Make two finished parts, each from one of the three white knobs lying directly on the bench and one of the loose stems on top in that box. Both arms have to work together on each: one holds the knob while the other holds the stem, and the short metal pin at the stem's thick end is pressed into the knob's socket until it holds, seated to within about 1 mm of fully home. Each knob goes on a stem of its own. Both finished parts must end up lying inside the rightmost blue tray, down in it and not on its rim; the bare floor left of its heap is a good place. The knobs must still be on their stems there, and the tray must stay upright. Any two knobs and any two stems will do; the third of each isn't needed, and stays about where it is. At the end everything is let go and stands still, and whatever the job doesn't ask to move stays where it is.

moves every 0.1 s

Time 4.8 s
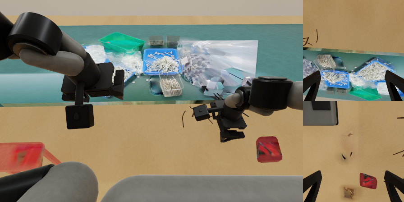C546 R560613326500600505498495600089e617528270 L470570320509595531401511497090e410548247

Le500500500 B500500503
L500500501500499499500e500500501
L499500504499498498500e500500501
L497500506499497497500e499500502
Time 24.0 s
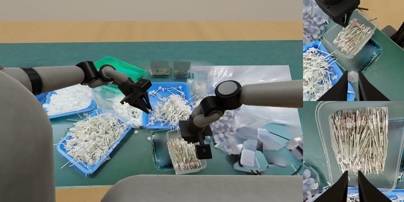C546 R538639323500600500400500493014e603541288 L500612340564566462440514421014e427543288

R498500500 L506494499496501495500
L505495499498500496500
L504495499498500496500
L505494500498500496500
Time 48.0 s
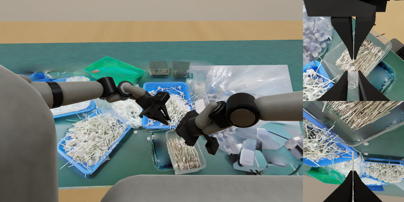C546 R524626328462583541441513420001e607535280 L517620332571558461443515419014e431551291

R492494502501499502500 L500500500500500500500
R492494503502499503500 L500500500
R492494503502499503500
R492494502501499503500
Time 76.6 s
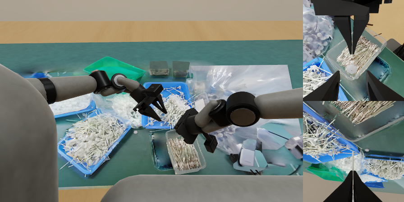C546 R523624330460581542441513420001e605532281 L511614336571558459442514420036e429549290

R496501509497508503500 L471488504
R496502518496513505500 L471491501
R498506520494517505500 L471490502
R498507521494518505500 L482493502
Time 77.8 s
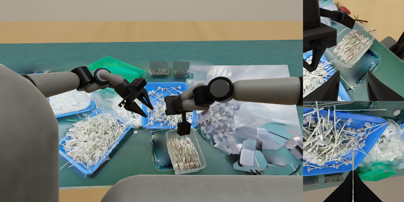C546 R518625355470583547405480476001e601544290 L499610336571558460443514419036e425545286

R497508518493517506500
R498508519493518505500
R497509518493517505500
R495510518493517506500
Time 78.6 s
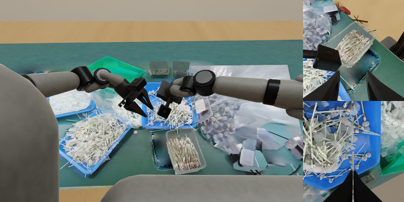C546 R515628373478586546411463527001e592556297 L499610337571558460443514419036e425545286

R495515519492517506500
R494516518492517506500
R494515518492517506500
R494516518492517506500
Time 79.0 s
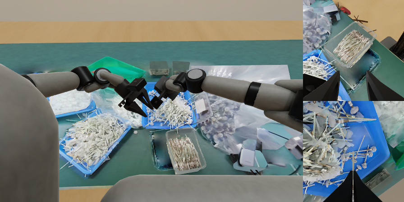C546 R513632383480588544424458550001e585563300 L499610337571558460443514419036e425545286

R493516518492517506500
R493516517491517506500
R492516516491516506500
R493516514492516507500
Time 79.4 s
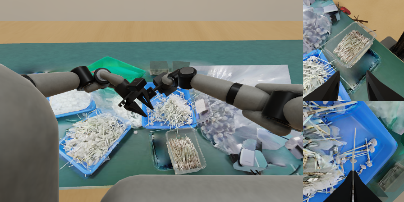C546 R512636393483590541443457570001e574568304 L499610337571558460443514419036e425545286

R493517511492516507500
R494528509494509504500
R494536508496503501500
R493539508
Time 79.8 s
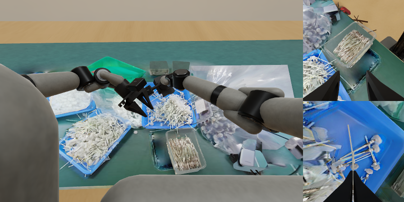C546 R512646400485591538455459579001e563571306 L499610337571558460443514419036e425545286

R491530502
R489521496
R491514495
R496512496
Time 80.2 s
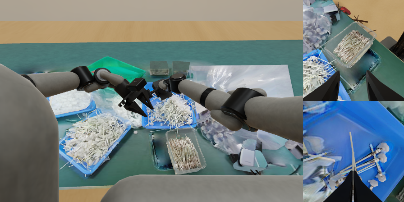C546 R511652401484591538455459579001e555571307 L499610337571558460443514419036e425545286

R498509496499499500514
R497505495499499501512
R496498496499499501508
R497492497
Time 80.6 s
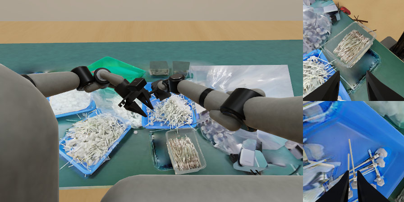C546 R508652400482591538454458578011e555571307 L499610337571558460443514419036e425545286

R503482495
R507472492
R507471494
R509474496
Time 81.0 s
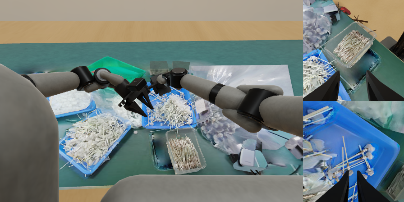C546 R507641397481591538454458578011e564570306 L499610337571558460443514419036e425545286

R508480493
R506482494
R504485496
R504489495
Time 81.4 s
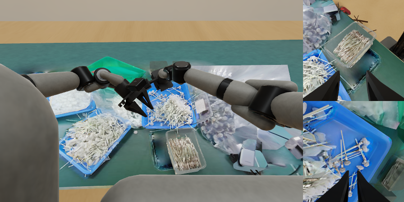C546 R508633396482591538454458579011e569567306 L499610337571558460443514419036e425545286

R503492495
R503494497
R504496497
R503497496
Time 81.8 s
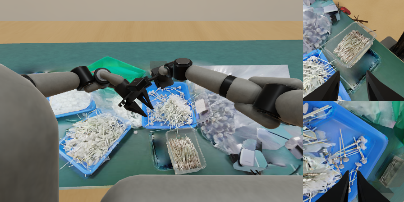C546 R509629396482591538454458579011e571565306 L499610337571558460443514419036e425545286

R503498497
R502498497
R502498497
R502498497
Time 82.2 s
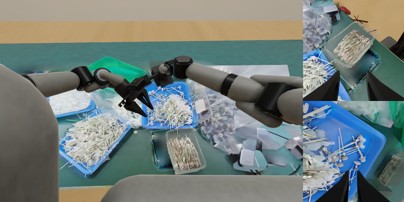C546 R509627396482591538454458579011e571565306 L499610337571558460443514419036e425545286

R503501497
R503503497
R502503496
R502503496
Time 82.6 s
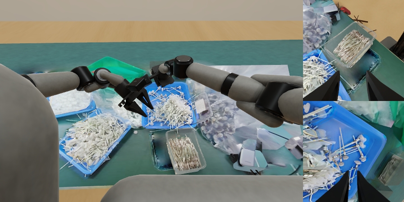C546 R509627396482591537454459579011e572564306 L499610337571558460443514419036e425545286

R502502498
R502502498
R502502498
R501502498
R501502498
R501502498
R501502498
R501502498
R500502498
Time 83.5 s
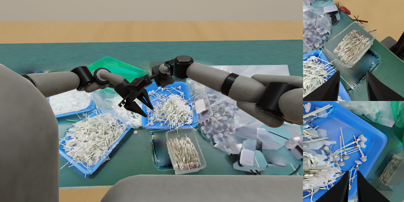C546 R509627395482591537454459579011e572564306 L499610337571558460443514419036e425545286

R500502499
hold
hold
hold
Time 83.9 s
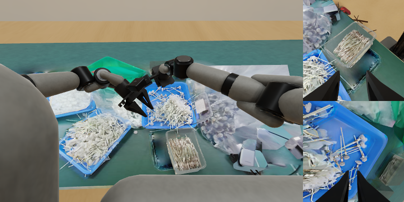C546 R509627395482591537454459579011e572564306 L499610337571558460443514419036e425545286

hold
hold
hold
hold
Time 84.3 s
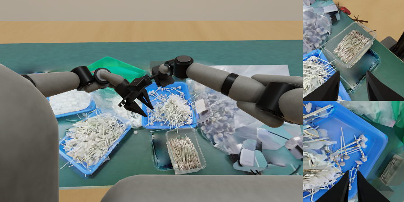C546 R509627395483591537454460579011e572564306 L499610337571558460443514419036e425545286

hold
hold
hold
hold
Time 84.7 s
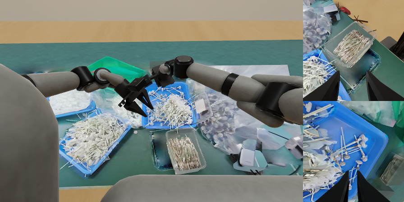C546 R509627395483591537454460579011e572564306 L499610337571558460443514419036e425545286

done
